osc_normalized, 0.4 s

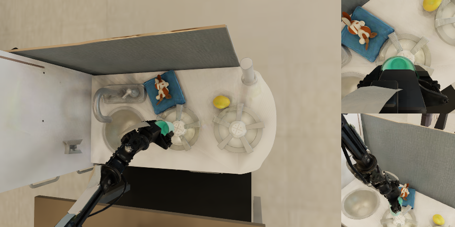R 319 -9 90, 28 -17 -94, -56 -83 -2, 46. Camera 353 -246 732, 2 31 -95, 2 -95 -31

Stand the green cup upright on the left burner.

[0.010, -0.076, -0.022, 0.015, -0.003, -0.032, 0.91]
